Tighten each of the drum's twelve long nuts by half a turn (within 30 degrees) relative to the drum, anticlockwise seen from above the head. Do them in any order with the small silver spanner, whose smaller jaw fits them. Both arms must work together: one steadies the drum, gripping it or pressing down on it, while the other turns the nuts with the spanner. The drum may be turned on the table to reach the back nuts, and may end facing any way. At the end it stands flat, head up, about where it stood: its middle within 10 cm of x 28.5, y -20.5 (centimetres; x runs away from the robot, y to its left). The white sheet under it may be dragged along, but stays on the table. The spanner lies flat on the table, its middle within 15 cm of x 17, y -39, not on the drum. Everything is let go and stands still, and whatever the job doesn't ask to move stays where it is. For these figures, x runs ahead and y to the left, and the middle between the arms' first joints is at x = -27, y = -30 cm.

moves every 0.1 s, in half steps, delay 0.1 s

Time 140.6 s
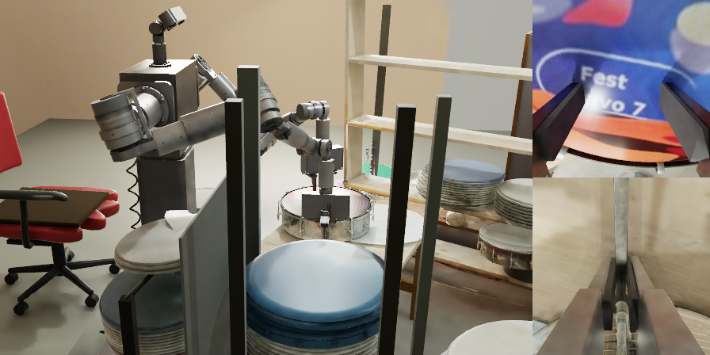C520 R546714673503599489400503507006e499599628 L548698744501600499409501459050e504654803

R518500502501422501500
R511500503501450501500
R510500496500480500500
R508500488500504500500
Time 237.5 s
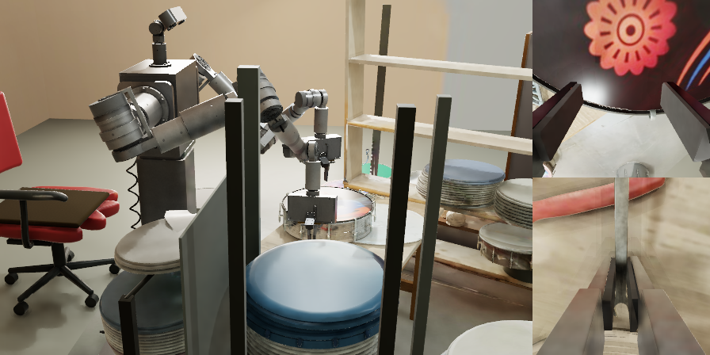C520 R532714667499598481405505530006e498591628 L545687749499600500408499460052e506652803

R430498536501542499500e500492503 L489458539
R433502542507542499500 L491462541
R441504539510536496500 L491474538e508482541
R451506536513534494500 L493484534e507482547
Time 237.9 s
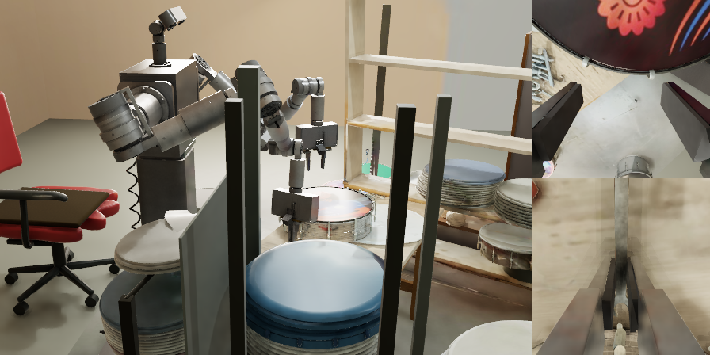C520 R517715676494599486420504560006e498588629 L542679757499600499408499460052e507650808

R462510529515526492500 L497492530
R470512524515520492500 L498498518
R482512513513512494500e505500479 L498500510
R491514502510502493500e506508473 Le507480523
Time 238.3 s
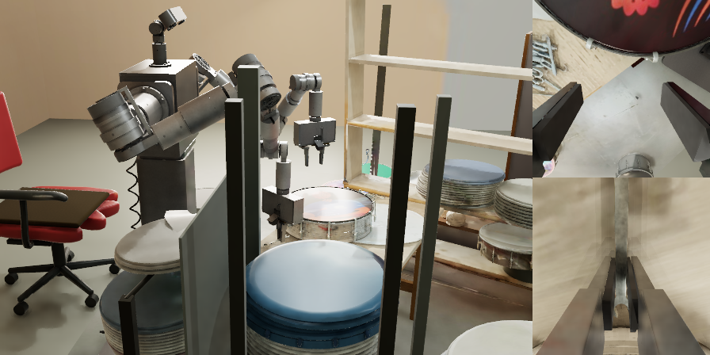C520 R510716682499600498433501575006e497584629 L542677762500600499408500460052e507648815

R499510501506502495500 Le510476526
R497512497 L504498507
R499508499e505514488
R499506501e505516488
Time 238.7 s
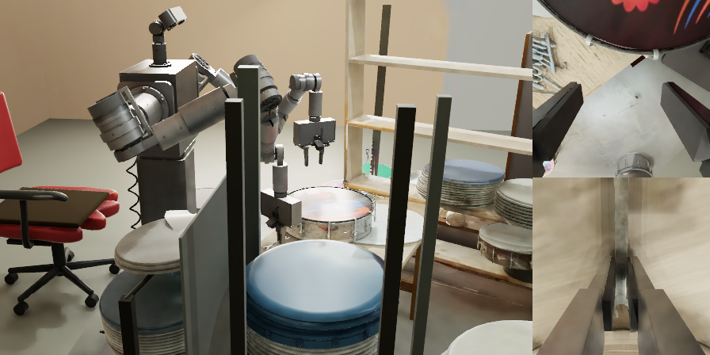C520 R510719682502600501434501575006e498584626 L542677763500600500408500460052e508646818

R499504501 Le505486512
Le505486512
hold
hold
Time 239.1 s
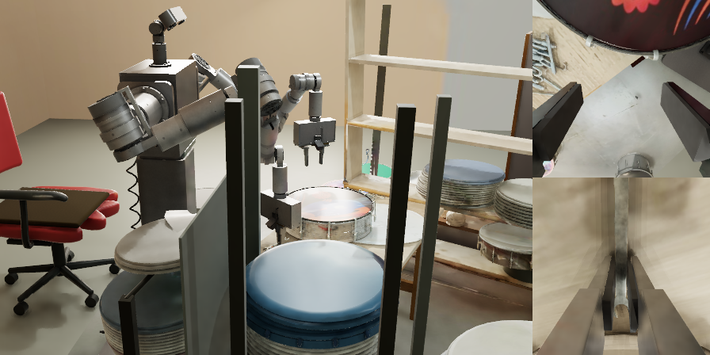C520 R510719683502600501434500575006e498586625 L542677762500600499408500460052e509645819

hold
R500500500501500501523
R500500500501500501523
R500500500501500499508
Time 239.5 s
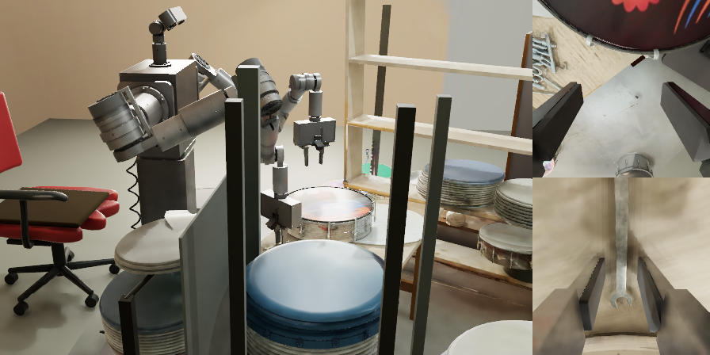C520 R510719682502600502434500575025e498586625 L541677763500600500408500460052e509645819

hold
hold
hold
hold
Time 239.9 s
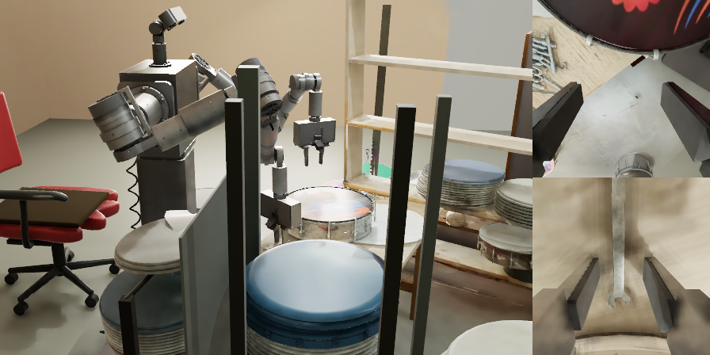C520 R509719683502600502434499575029e498586625 L541677763500600500408500460052e509645819

hold
R500490503
R500482503
R500468506
R498456507
R500448508
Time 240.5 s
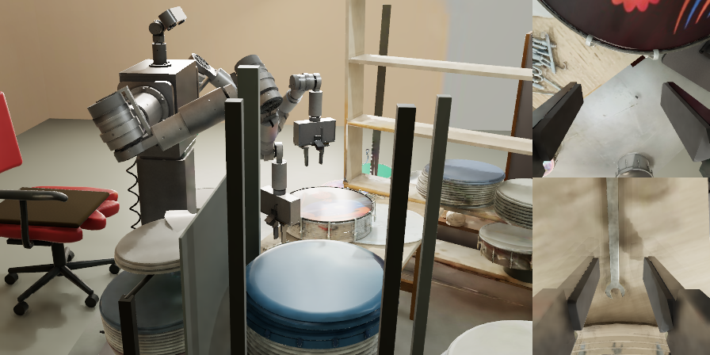C520 R509716683501600502434499575029e498584624 L541677763500600500408500460052e509645819

R501444510
R502448509
R502452509
R501462507
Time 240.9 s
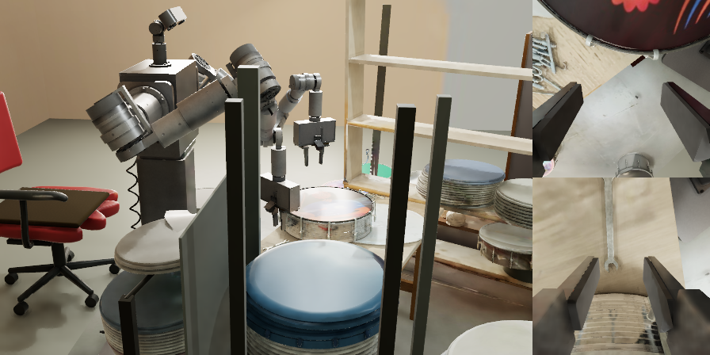C520 R508704685501600502434499575029e496576623 L541677763500600500408500460052e509645819

R501474504
R501488501
Re497492508
Re497494508
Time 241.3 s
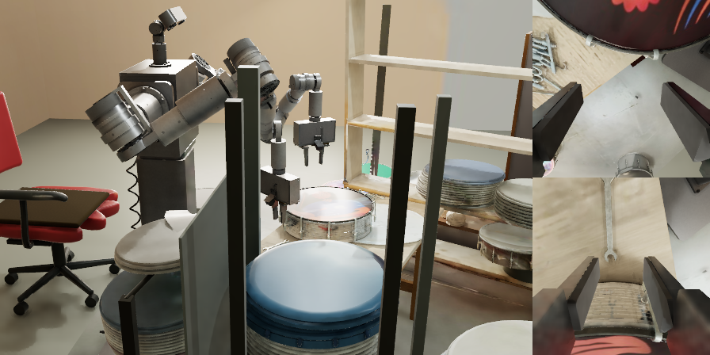C520 R508700686502600503434499575029e496573622 L541677763500600500408500460052e509645819

hold
hold
hold
hold
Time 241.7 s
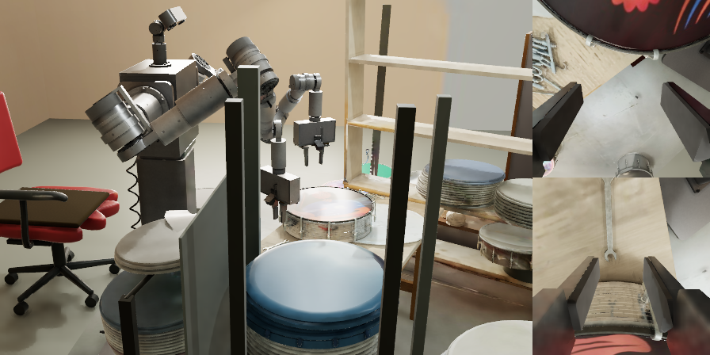C520 R508700686502600503434499575029e495572623 L541677763500600499408500460052e509645819

hold
hold
hold
hold
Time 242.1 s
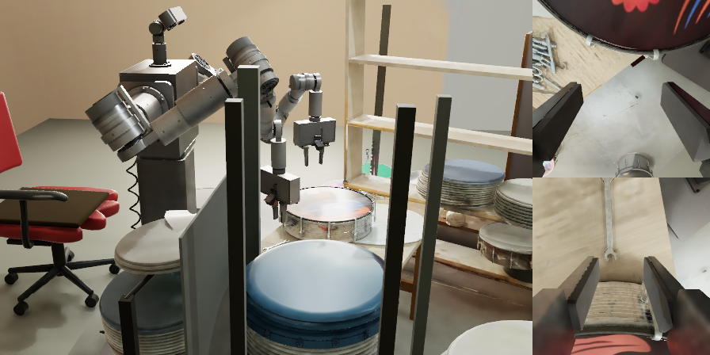C520 R508700686502600503434499575029e495572623 L541677763500600499408500460052e509645819

hold
hold
hold
hold
